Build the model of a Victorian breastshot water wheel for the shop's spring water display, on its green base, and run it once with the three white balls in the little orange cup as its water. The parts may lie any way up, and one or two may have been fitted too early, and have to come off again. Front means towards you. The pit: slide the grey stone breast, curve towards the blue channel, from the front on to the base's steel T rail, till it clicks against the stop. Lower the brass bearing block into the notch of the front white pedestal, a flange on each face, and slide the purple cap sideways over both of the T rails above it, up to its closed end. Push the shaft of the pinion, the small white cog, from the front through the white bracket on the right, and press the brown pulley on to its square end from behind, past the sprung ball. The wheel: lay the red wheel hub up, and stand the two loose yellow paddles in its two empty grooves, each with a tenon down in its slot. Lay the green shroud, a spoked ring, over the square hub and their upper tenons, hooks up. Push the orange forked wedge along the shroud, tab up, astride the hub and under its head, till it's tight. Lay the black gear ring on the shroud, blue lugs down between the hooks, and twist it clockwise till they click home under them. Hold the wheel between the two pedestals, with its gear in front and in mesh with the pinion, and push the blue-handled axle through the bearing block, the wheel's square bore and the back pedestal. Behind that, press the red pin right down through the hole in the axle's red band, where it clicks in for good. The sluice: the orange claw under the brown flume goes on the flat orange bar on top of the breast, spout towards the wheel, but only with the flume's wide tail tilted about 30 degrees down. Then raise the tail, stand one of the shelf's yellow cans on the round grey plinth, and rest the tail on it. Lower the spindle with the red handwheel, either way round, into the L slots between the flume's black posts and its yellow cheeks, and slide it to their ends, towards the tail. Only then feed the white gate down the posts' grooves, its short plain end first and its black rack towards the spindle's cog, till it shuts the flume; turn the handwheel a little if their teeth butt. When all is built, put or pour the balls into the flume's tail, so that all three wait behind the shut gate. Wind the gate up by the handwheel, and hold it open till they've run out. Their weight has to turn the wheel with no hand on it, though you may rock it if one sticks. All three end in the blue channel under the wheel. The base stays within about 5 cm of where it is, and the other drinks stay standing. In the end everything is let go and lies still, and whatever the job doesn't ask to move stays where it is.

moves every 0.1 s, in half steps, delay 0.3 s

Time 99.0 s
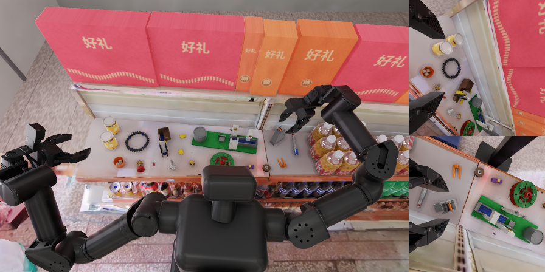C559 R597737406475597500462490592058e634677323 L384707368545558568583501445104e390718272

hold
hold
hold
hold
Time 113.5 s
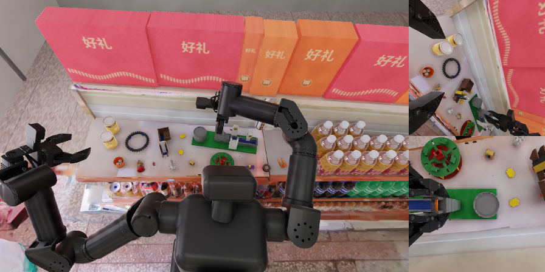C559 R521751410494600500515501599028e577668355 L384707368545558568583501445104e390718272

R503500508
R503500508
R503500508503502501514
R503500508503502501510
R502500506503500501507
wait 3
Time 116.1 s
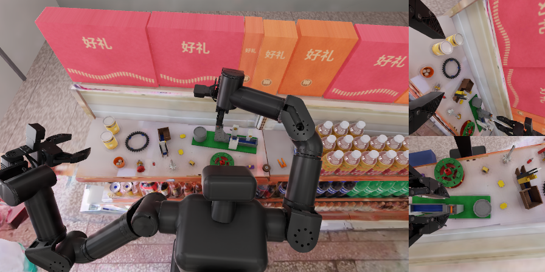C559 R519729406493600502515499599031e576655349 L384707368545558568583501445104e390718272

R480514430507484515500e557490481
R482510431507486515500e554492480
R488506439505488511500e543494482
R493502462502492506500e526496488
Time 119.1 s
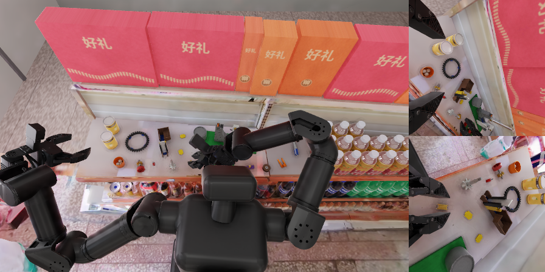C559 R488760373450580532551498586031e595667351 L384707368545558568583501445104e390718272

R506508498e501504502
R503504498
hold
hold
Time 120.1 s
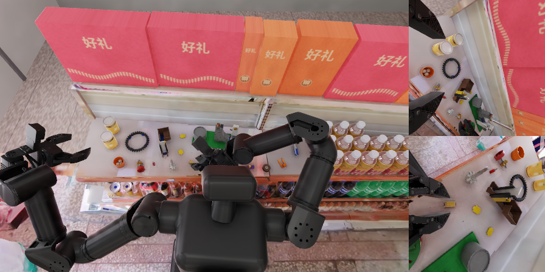C559 R491764372454582535560500580031e596669352 L384707368545558568583501445104e390718272

R496508505
R497510502
R495510503499498498500
R495510503
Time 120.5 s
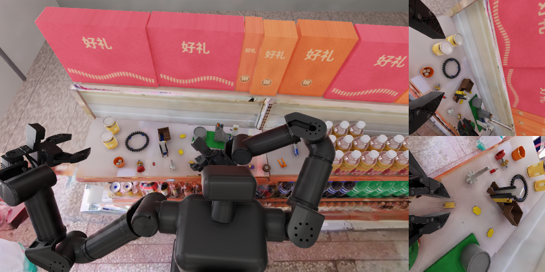C559 R490765372454582535560500580031e595670353 L384707368545558568583501445104e390718272

R496508505e499518506
R497508502e502520506
R494504502
R497500502501500502475
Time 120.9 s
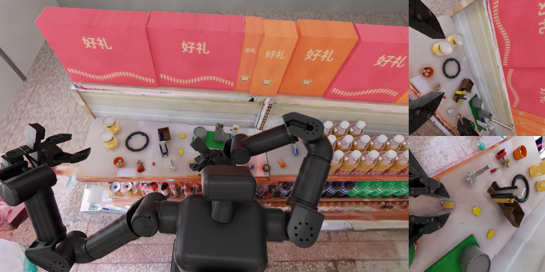C559 R489767373454582534560500580031e593671353 L384707368545558568583501445104e390718272

R498498501501500502475
R498498501500500500483
R498500501500500500493
R498500501502500499493
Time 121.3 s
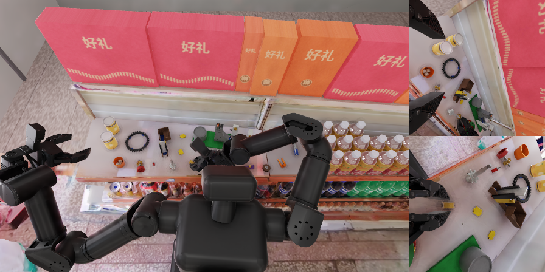C559 R489768373454582534560500580019e594674354 L384707368545558568583501445104e390718272

R498500501502500499493
hold
hold
hold
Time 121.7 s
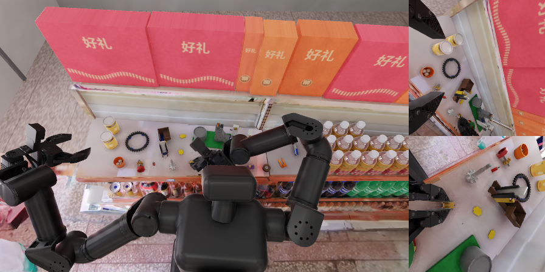C559 R489768373455582534560500580014e594674354 L384707368545558568583501445104e390718272

hold
R508466505
R516432507
R531408523
R547408529
R556408536
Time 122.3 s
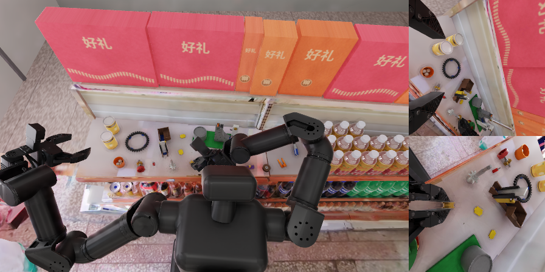C559 R490765372455583533560500580014e595671352 L384707368545558568583501445104e390718272

R555406534
R530440526
R507474515
hold
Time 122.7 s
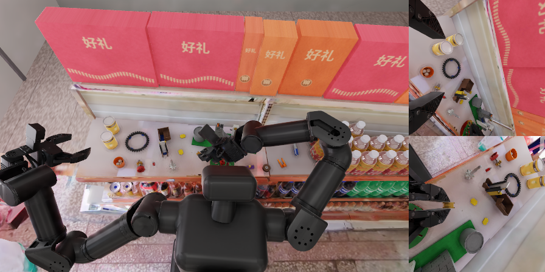C559 R500748376455583533559500581014e605661344 L384707368545558568583501445104e390718272

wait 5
R499496503499498503490e503502498
R499492510500496504490e510502496
R498484523503494508490e515504493
R499478532505492511490e521506489
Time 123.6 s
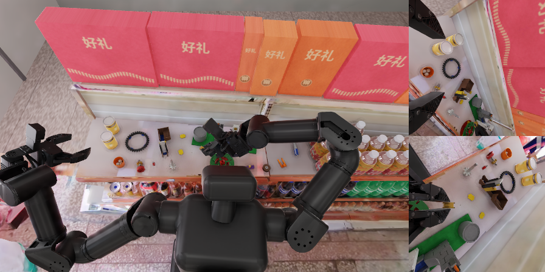C559 R502743379454582534559500580014e608659341 L384707368545558568583501445104e390718272

R505476537507488515490e528510485
R513476539507486515490e532512482
R524476542506484513490e535514480
R534476542506482510490e536514478
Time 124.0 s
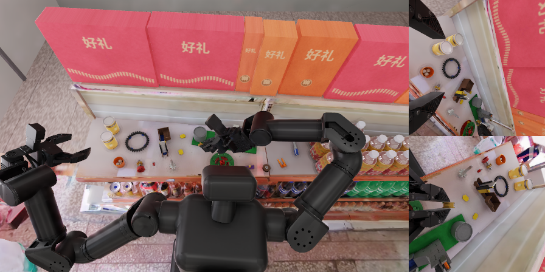C559 R501739383446578533553502585014e611660339 L384707368545558568583501445104e390718272

R549480540506482506490e537516477
R560486535505482504490e536518475
R570492532503484501490e537518472
R578502526502484496490e533518474
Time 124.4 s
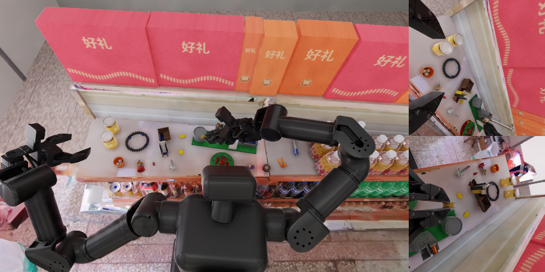C559 R506733390435571527540501592014e618662335 L384707368545558568583501445104e390718272

R582506521501486494490e532520473
R585512515498488494490e531520474
R584514509497490492490e527518476
R579516505496492490490e522514479
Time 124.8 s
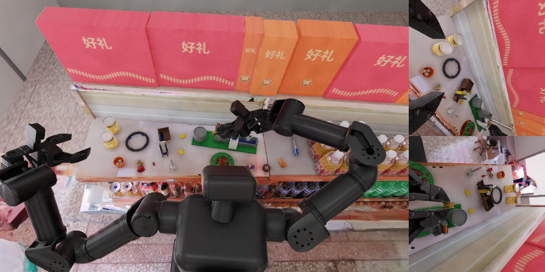C559 R520732395432571519526498597014e625666329 L384707368545558568583501445104e390718272

R568516502495494492490e517512482
R552512503497496495490e513510487
R530508502e507506493
R513506501e503502498
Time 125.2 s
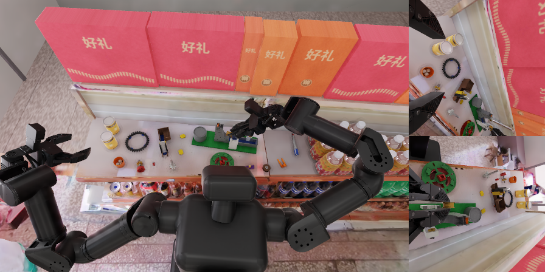C559 R536734396435575512517499599014e630669325 L384707368545558568583501445104e390718272

R506502501
hold
hold
R503504501
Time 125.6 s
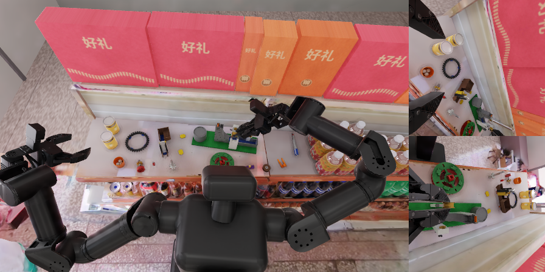C559 R541735396436576511516499599014e632670323 L384707368545558568583501445104e390718272

R503504501
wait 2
L500500500500500500460
L500500500500500500460
L500500500500500500460
L500500500500500500460
L500500500500500500466
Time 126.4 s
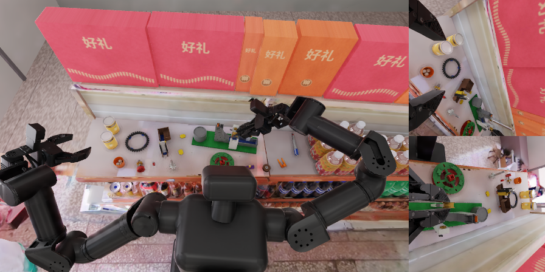C559 R542735396436576511516499599014e632670323 L384707368545558568583501445090e390718272

L500500500500500500476
L500500500500500500488
hold
hold
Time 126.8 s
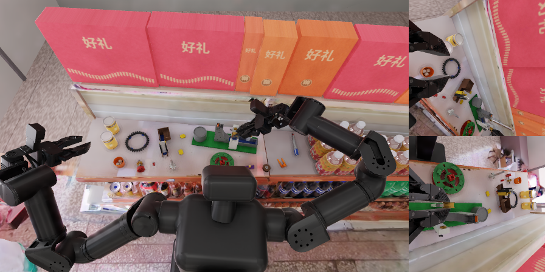C559 R542735396436576511516499599014e632670323 L384707368545558568583501445040e390718272

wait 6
L501504502e501504502
L508518509502502499500e504512502
L516536518502504496500e509526506
L530550528503508493500e513538513
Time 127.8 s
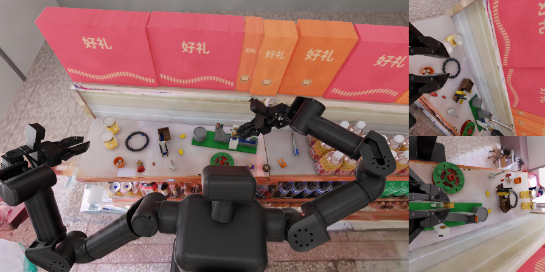C559 R542735396436576511516499599014e632670323 L384707368545558568583501445032e391719272

L544558541505512492500e516548521
L564562549508516490500e522558527
L585562560511520488500e527564535
L605556569513524487500e531568545
